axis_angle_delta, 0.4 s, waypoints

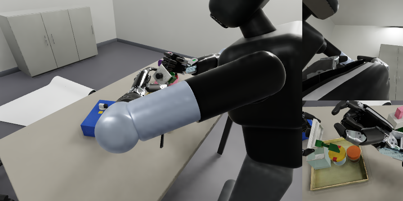R 293 -2 244, -34 70 63, 94 24 24, 20, tips 0 28 142, -8 67 131, -10 40 76, -28 43 76, -45 48 72. L 309 68 187, -22 -97 -3, 85 -21 48, 63, tips -21 -2 143, -11 73 131, 0 49 79, 16 48 69, 34 54 70. Camera -32 591 496, 49 -67 -56, -81 -59 0

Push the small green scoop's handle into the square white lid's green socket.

right position: 2.0 -10.9 0.4; rotation: -0.63 -0.71 -0.31 34.3; gripper: 2.6; index: 0.0 -0.1 0.0; middle: 0.0 0.0 0.0; ring: 0.0 0.0 0.0
left position: 0.8 1.4 -0.6; rotation: 0.76 -0.54 -0.36 36.0; gripper: 1.9; thumb: 0.0 0.0 0.0; index: 0.0 0.1 0.0; middle: 0.0 0.0 0.0
